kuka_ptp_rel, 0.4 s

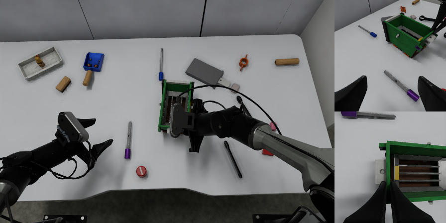R joints 37 97 -54 21 25 -69, 282 -38 108, 23 47 -86, 97 -10 21, 5. L joints 11 70 -19 92 -43 -50, 254 192 150, 55 -64 -54, -76 -65 0, 73. Camera 9 2 853, 40 0 -92, -1 -100 -1

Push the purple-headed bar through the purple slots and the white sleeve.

R: PTP_REL {A1 -0.43, A2 1.42, A3 0.61, A4 2.49, A5 -1.73, A6 -3.00}
R: GRIP(0.0)
L: GRIP(73.3)
